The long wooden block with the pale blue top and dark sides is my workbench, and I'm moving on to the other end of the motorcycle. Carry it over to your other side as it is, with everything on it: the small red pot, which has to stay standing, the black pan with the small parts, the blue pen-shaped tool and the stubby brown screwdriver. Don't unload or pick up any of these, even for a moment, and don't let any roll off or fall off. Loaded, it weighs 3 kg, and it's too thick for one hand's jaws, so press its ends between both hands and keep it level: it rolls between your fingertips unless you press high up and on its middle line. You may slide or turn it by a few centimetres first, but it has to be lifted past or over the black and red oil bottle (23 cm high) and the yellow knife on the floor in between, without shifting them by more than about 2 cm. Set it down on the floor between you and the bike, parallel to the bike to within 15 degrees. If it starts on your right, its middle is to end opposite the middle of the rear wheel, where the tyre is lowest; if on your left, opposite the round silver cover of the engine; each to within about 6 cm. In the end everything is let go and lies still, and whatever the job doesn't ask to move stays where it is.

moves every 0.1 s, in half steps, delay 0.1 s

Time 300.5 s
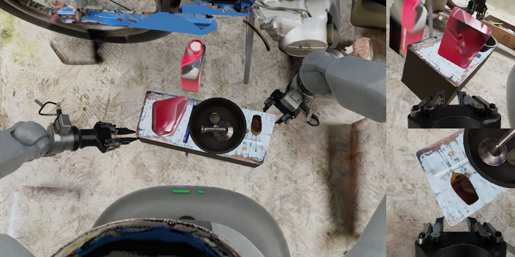C577 R551794325478597490426490567042e598647286 L454793310582555518540467415023e370675257

R385466497500494520500 L569440507506508481500
R385466499500494520500 L569440507506508481500
R385466499500494522500 L567440507506508481500
R383466496500494522500 L567442507506508481500
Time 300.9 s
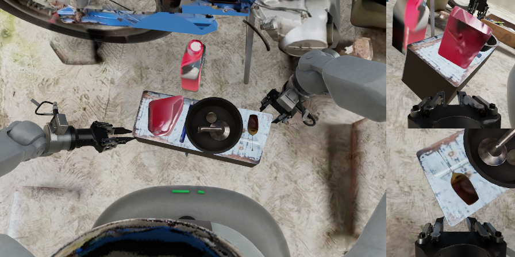C577 R548793325478597490426490567042e597647286 L452792310581556518541468415023e369674256

R383468496498494520500 L565444506506508481500
R381468496498494520500 L565444508506508481500
R381466498500494522500 L563444510506508481500
R381466500500496522500 L565444512506508481500
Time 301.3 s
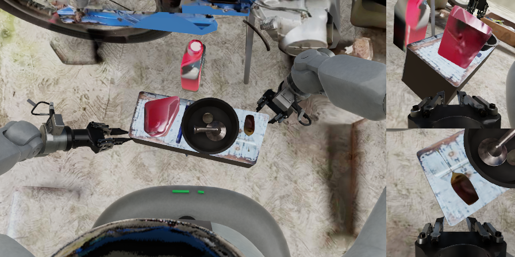C577 R546793325478597489426491566042e596647287 L449792310581556517541467415023e368673256

R381468498500496522500 L563444512506508481500
R381468496500496520500 L563446510506508481500
R381468494500494520500 L563446510506508481500
R381466494498494522500 L565444510506508481500
